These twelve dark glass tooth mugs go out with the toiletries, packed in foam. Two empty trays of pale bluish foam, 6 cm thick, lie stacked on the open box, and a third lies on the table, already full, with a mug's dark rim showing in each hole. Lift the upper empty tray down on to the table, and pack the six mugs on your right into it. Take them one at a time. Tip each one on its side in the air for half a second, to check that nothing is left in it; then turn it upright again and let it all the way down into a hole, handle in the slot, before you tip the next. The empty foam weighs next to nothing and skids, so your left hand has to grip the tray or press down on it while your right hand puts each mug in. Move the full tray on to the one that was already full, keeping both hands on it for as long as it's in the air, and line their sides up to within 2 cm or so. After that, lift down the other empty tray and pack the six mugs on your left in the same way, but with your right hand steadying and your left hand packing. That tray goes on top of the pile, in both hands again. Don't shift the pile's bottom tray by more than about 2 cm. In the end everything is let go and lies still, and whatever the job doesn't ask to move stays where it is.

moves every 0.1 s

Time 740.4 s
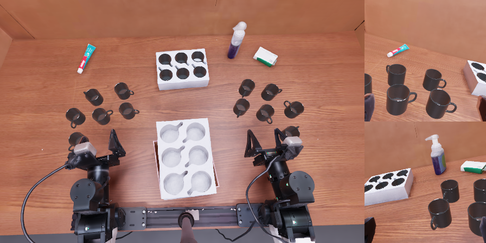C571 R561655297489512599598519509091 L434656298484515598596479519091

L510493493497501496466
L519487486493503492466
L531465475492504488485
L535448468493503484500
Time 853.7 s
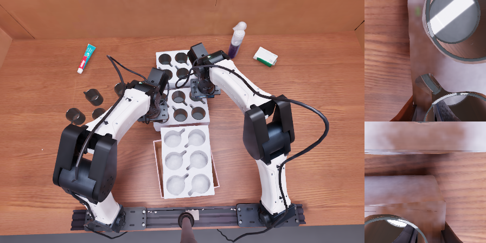C571 R519687344501599513599497510016 L473691320497600505600502510014

R501500500500500500530 L500500499500501500532
R501499501500500500530 L500500499500501500532
R500499500500500500517 L500500499500500500517
R497500498 L500500499
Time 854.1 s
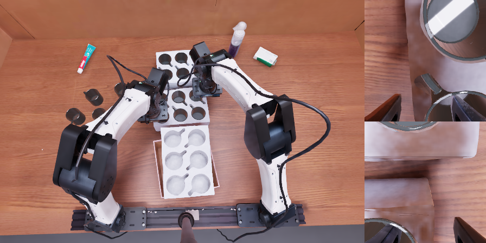C571 R520687345501599513600497509045 L473691320497600505600502508045

R496501497
R496501497
R497489498502499501500 L500489500503499499500
R498477499505499502500 L500478500506499498500
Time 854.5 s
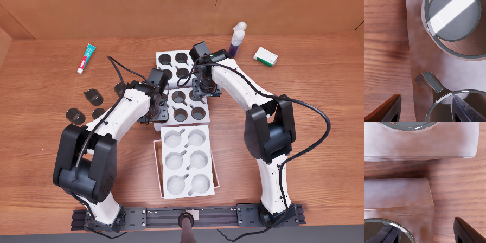C571 R520687345501599513600497510045 L472691319497600506600502508045

R498466498507499503500 L500468501510499497500
R498456497510499504500 L501462503512499496500
R499457484515500505500 L500469505516499497500
R501467471519500505500 L500478506519499498500
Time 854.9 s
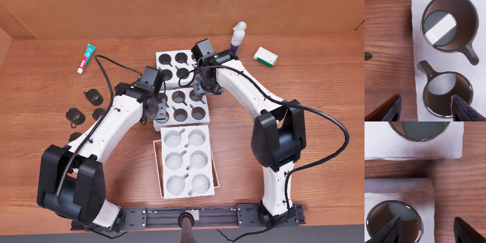C571 R520679344497597525599500510045 L473681321502598521600496508045

R503479458518500503500 L498488502516498500500
R505487454516502502500 L498492500513498502500
R507491460513503502500 L499495500508498502500
R508492467511504502500 L499497500504498501500
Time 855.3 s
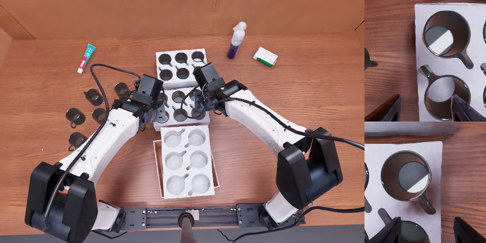C571 R519676332494591541599501513045 L472679322502594533600495508045

R507492480508504502500 L499496501
R506493488504504501500 L501496501
R504495494503503501500 L501496501
R503495494502503501500 L501496501
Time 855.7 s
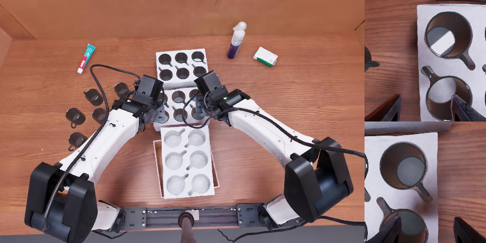C571 R520675329494589545599501511045 L472679322501594534600496509045

R503495494502502501500 L501496501
R502494494502502502500 L501497500
R501495496
R500496498
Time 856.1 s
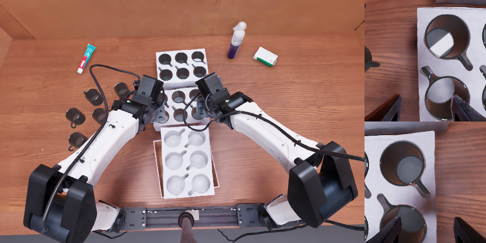C571 R521674328494588547600502510045 L472678322501594535599495509045

R500499498
hold
hold
hold
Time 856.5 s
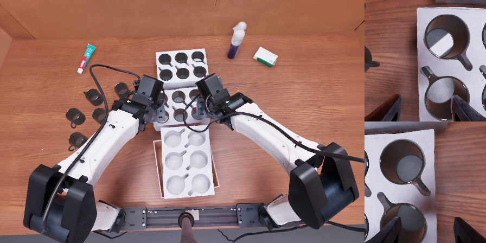C571 R521674328494588547600502509045 L472678322501594535599495509045

hold
R500511500497499498500 L501512499496499501500
R499522499494498496500 L502524498493499503500
R499529498492498495500 L501531498491499503500
R499535498491498494500 L500534498490499504500
R499535499491498494500 L499530500491499504500
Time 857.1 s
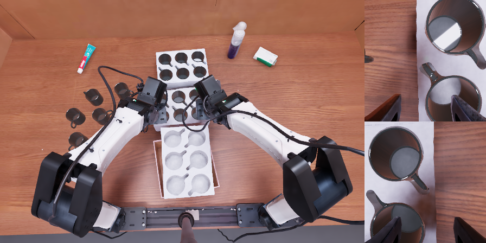C571 R521680327497591542600499509045 L472685321498596528599499510045

R499532500492499495500 L500528501491499503500
R498523502494499496500 L501520503494500502500
R498515503496499498500 L502510505497500501500
R497508504 L502503506
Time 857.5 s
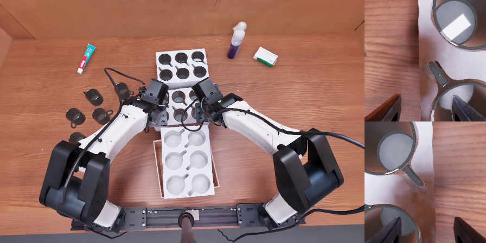C571 R521685326499593538600497510045 L472691319496597523599502511045

R497507504 L502503506
R497507504 L502503506
R497507504 L502503506
R497505504 L502503505
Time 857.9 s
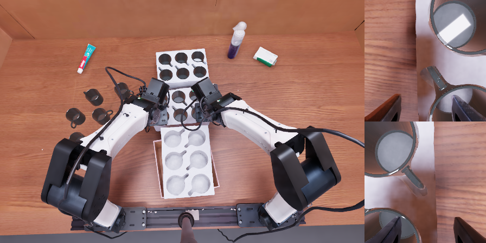C571 R521686327500593537599497510045 L472691320496597523599502511045

R497502503 L501501503
R498500502500499500463 L501500501500500500464
R499500501500499500463 L500500500500500500464
R500501500500499500484 L500500500499500500483
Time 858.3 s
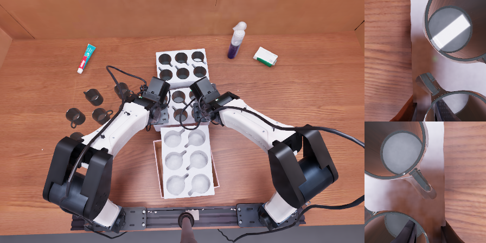C571 R520686327499593537599497511018 L473691321496597523599502511015

R502501501500500499492 L499501499499500500495
R501501500500500499492 L499501499499500500495
R501501500500500499492 L499501499499500500495
L499501499499500500504
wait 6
R501491501501500500490 L500491499501500500500
R501481501503500500490 L500482499502500500500
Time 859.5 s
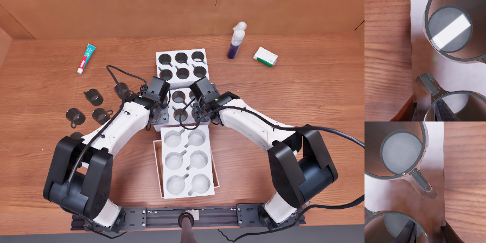C571 R520686327499593536599497511017 L473691321496598522599502511015

R501465503505500501490 L500465503505500500500
R501449507508500501490 L500450508509500500500
R501451510510501502490 L500452512511500500500
R502458512511501502490 L500459514512500500500
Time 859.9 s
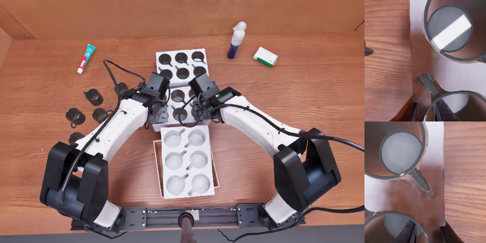C571 R519681326499594534599496512017 L472686319495598519599503511015

R503469510509501501490 L500471511510500500500
R503476507507501501490 L501477508508500500500
R503476507507501501490 L501478508508500500500
R503476507508501501490 L501478508508500500500
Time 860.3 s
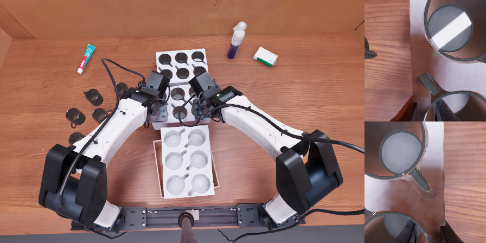C571 R520678327499593537599496512017 L472683321495597522599503511015

R502478506507501501490 L501480507508500500500
R502484505505501501490 L500485506506500500500
R500492503 L499493503503500500500
L499499502
